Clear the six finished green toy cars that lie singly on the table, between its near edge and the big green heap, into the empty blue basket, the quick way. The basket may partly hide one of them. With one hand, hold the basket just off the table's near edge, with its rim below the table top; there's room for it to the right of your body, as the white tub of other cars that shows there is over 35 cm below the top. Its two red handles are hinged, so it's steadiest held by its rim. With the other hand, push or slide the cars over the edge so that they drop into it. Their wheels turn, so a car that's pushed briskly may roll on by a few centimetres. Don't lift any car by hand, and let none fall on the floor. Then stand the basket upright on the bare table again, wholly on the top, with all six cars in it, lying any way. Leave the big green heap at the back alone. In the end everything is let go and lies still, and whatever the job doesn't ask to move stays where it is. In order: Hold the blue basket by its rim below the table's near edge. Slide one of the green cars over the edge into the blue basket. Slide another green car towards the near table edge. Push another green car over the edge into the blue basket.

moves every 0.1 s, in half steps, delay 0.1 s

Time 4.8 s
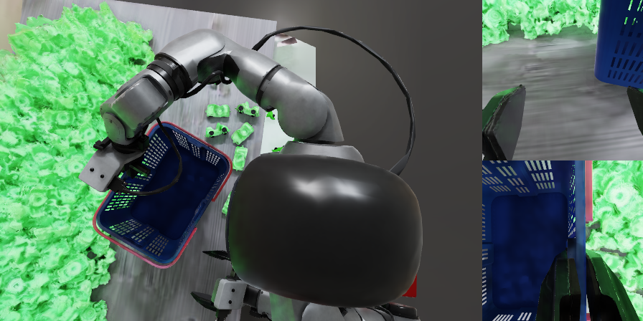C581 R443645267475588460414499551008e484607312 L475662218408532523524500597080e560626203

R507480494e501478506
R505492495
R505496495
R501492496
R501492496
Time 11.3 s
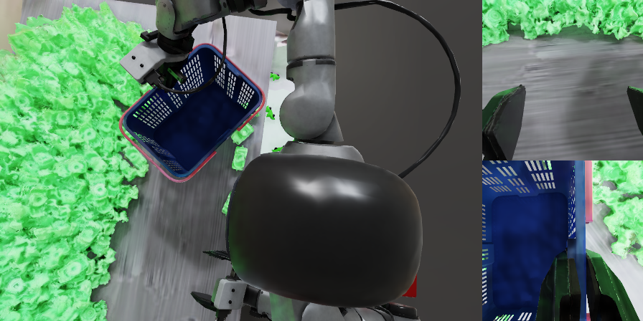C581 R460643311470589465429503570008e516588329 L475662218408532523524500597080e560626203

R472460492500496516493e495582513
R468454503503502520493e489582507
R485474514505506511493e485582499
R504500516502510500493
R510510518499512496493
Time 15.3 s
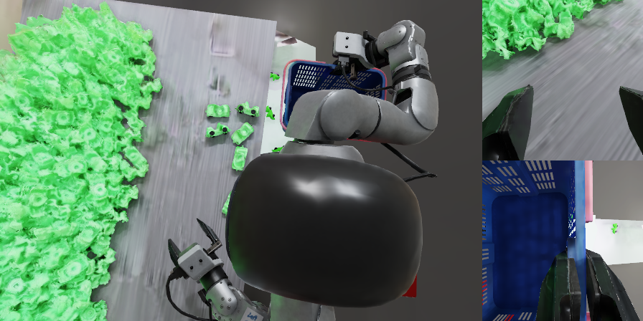C581 R553675336448585506510500599008e569622290 L466663243446538575582503557068e532641187

R513606478498500492493 L525530628494570491500
R504596481498500492493 L533534634492568492500
R483574481498500492493 L539534641492566494500
R467558481498500492493 L541534640493564496500
R451530483499498494493 L536534629493560497500
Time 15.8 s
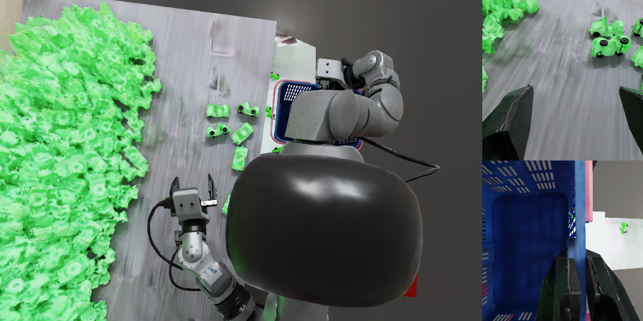C581 R549697334449586506511500599008e562632295 L471667273493541591600500508068e506648196

R442512487497498495493 L531530618494556499500
R453498490 L519524582494540501500
R464496494 L510516553496526501500
R486498493 L499508523499510502500
R498500492 L493496512
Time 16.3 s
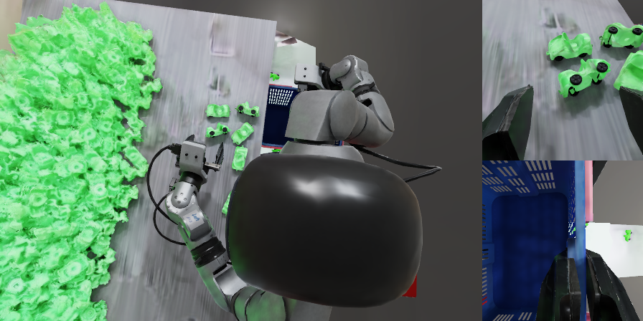C581 R537700333450587505511500599008e560635291 L478672294523543587597497475068e492647213

R506500490 L489492505
R506500490 L489488505
R506500490 L487488505
R508500492 L487488505
R507498494 L489490505
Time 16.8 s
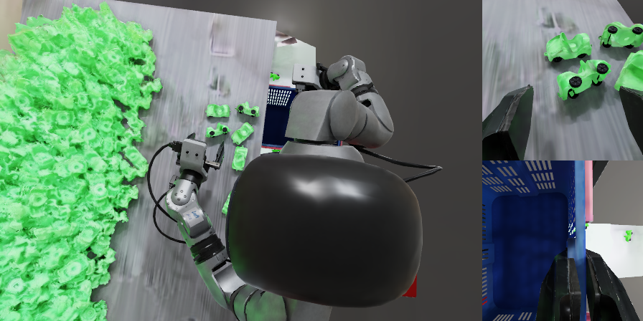C581 R536700333451587505510500599008e560635291 L478673294524543587597498474068e492647215

R505498497 L492494502
L494496501
L496498501
hold
hold
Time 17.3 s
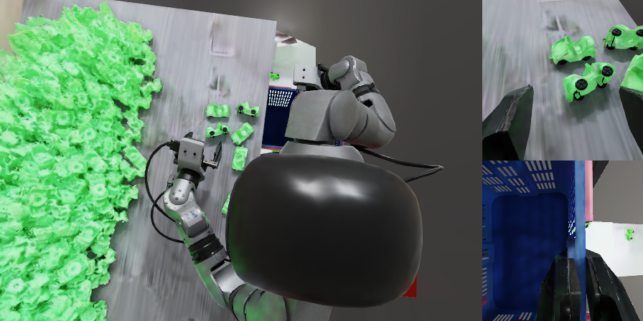C581 R537700332451587504510501599008e561635290 L477672295523543587597499475068e491646215

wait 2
Le477484489
Le454468480
L510500500e441454477
L515504501501502494500e443448484
L506504499e440440491
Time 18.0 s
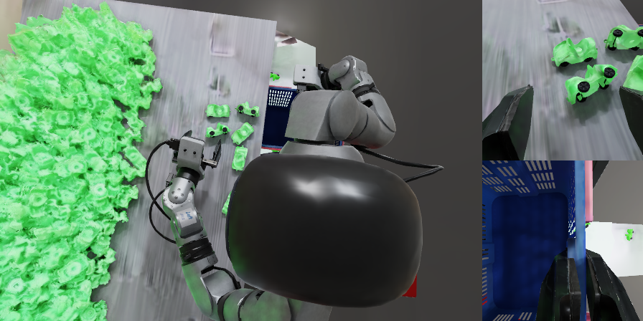C581 R537700332451587504510501599008e561635290 L477671295524543587596501473068e484641213

L492506494e440430499
L485508489495492497500e442424507
L481508490496490499500e447420518
L475510487496488499500e454418531
L471510488496488501500e463420544
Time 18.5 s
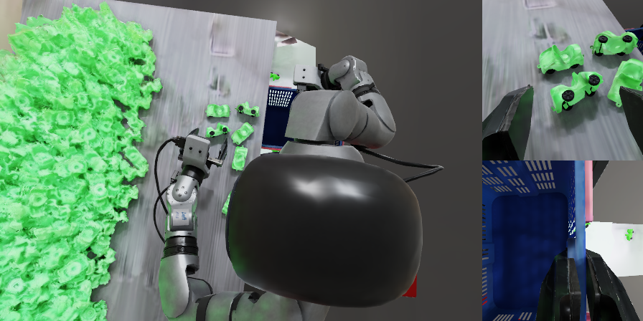C581 R537700332451587504510501599008e561634290 L480671296528542586595499469068e474630215

L467508489497488503500e473426551
L463506490495488505500
L458504489496488507500
L466498494498492509500
L477494499500496508500
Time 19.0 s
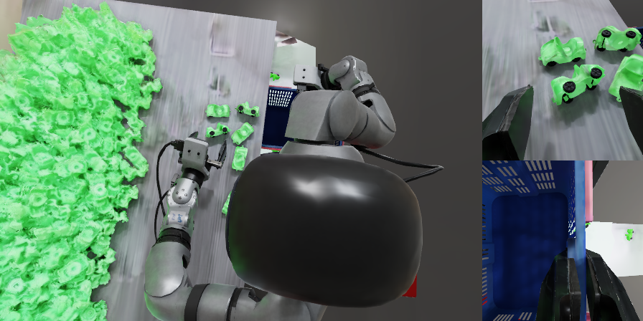C581 R537700332451587504510501599008e561634290 L479672295526542587596497473068e470621221

L488496501
L496500499
hold
hold
hold
